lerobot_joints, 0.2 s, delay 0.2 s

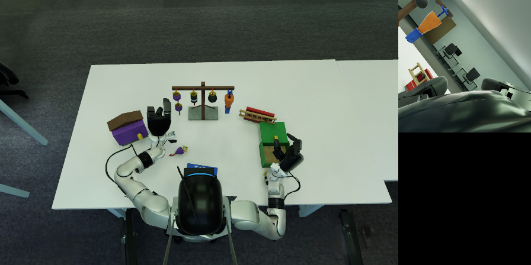R joints 14 -41 -15 -12 8 -7 -50, 287 -323 179, 91 37 20, 8 -62 78, 42, tips -30 62 129, -31 112 124, -56 44 53. L joints -60 55 -72 -5 24 60 61, 413 142 238, 99 -9 -15, 9 -48 87, 47, tips 27 55 123, 31 114 125, 53 41 49. Camera -126 -10 995, 48 1 -88, 0 -100 -2
{"right_j1.pos": 13.9, "right_j2.pos": -41.4, "right_j3.pos": -15.0, "right_j4.pos": -12.4, "right_j5.pos": 7.8, "right_j6.pos": -6.6, "right_j7.pos": -49.9, "right_grip.pos": 44, "right_thumb_x.pos": -30.0, "right_thumb_y.pos": 61.7, "right_thumb_z.pos": 129.5, "right_index_x.pos": -31.4, "right_index_y.pos": 111.7, "right_index_z.pos": 124.4, "right_middle_x.pos": -56.1, "right_middle_y.pos": 43.8, "right_middle_z.pos": 53.1, "left_j1.pos": -59.8, "left_j2.pos": 54.9, "left_j3.pos": -71.9, "left_j4.pos": -5.3, "left_j5.pos": 24.3, "left_j6.pos": 59.8, "left_j7.pos": 61.4, "left_grip.pos": 50, "left_thumb_x.pos": 26.7, "left_thumb_y.pos": 54.6, "left_thumb_z.pos": 123.1, "left_index_x.pos": 31.2, "left_index_y.pos": 113.9, "left_index_z.pos": 125.1, "left_middle_x.pos": 52.8, "left_middle_y.pos": 40.5, "left_middle_z.pos": 48.7}

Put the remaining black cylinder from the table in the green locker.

{"right_j1.pos": 22.9, "right_j2.pos": -45.9, "right_j3.pos": -21.2, "right_j4.pos": -7.6, "right_j5.pos": -6.4, "right_j6.pos": -15.5, "right_j7.pos": -54.3, "right_grip.pos": 47, "right_thumb_x.pos": -30.0, "right_thumb_y.pos": 61.6, "right_thumb_z.pos": 129.5, "right_index_x.pos": -31.5, "right_index_y.pos": 112.2, "right_index_z.pos": 124.5, "right_middle_x.pos": -56.1, "right_middle_y.pos": 43.8, "right_middle_z.pos": 53.1, "left_j1.pos": -59.8, "left_j2.pos": 54.9, "left_j3.pos": -71.9, "left_j4.pos": -5.3, "left_j5.pos": 24.3, "left_j6.pos": 59.8, "left_j7.pos": 61.4, "left_grip.pos": 47, "left_thumb_x.pos": 26.7, "left_thumb_y.pos": 54.4, "left_thumb_z.pos": 123.2, "left_index_x.pos": 31.2, "left_index_y.pos": 113.9, "left_index_z.pos": 125.1, "left_middle_x.pos": 52.8, "left_middle_y.pos": 40.5, "left_middle_z.pos": 48.7}
